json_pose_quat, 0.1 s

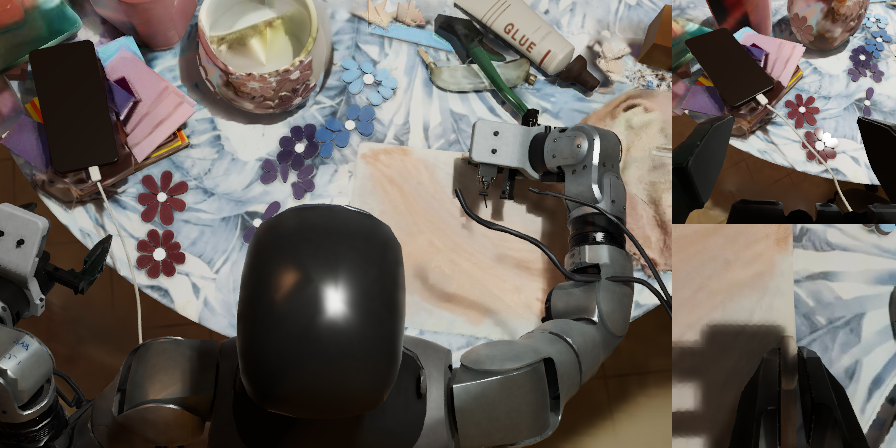R 310 -163 15, 18 60 -78, 98 -10 16, 9. L 157 284 188, 76 -28 -58, -35 -94 -1, 82. Camera -26 -2 1053, 23 1 -97, 5 -100 0
{"right": {"position": [0.310, -0.163, 0.015], "rotation": [0.163, -0.681, -0.652, -0.290], "gripper": 0.009}, "left": {"position": [0.157, 0.284, 0.188], "rotation": [0.076, 0.875, -0.159, 0.451], "gripper": 0.082}}

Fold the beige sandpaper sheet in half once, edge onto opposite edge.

{"right": {"position": [0.307, -0.158, 0.016], "rotation": [0.163, -0.682, -0.651, -0.290], "gripper": 0.000}}
